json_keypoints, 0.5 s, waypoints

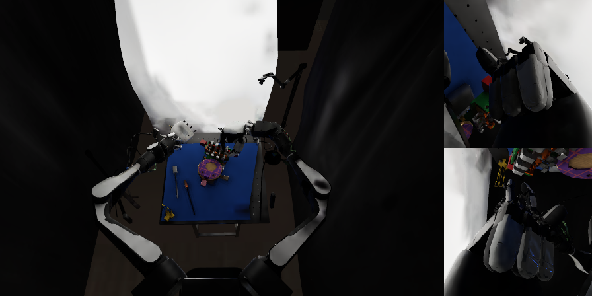R 481 -49 188, -64 64 -43, -72 -69 5, 26, tips 47 100 66, 49 48 71, 27 75 4, 40 74 -11, 54 71 -26. L 593 177 97, 2 -20 -98, 71 -68 16, 34, tips 29 -106 72, 29 -47 75, 13 -73 13, 26 -76 -3, 41 -77 -15. Camera -139 -24 1206, 53 0 -85, 0 -100 0
{"right": {"points": [557.4, -124.9, 239.5, 497.2, -32.9, 186.5, 464.3, -64.3, 188.8], "thumb": [46.7, 99.9, 66.0], "index": [49.1, 48.1, 71.4], "middle": [27.2, 74.8, 3.5], "ring": [40.2, 74.4, -10.9], "little": [53.9, 71.0, -25.8]}, "left": {"points": [590.4, 200.9, 214.4, 612.4, 158.4, 101.1, 573.8, 195.4, 92.7], "thumb": [29.0, -105.6, 72.4], "index": [28.6, -47.4, 75.0], "middle": [13.3, -72.9, 13.5], "ring": [26.3, -76.2, -2.5], "little": [41.4, -76.9, -14.5]}}

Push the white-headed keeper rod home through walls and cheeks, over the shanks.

{"right": {"points": [557.5, -124.9, 239.7, 499.3, -30.9, 186.4, 462.4, -66.2, 189.0], "thumb": [46.7, 99.7, 66.0], "index": [49.1, 48.9, 71.1]}, "left": {"points": [533.0, 231.6, 178.2, 548.6, 213.4, 57.9, 524.3, 258.9, 58.9], "thumb": [29.2, -105.0, 72.3], "index": [28.6, -48.0, 74.8], "middle": [13.2, -72.9, 13.4]}}
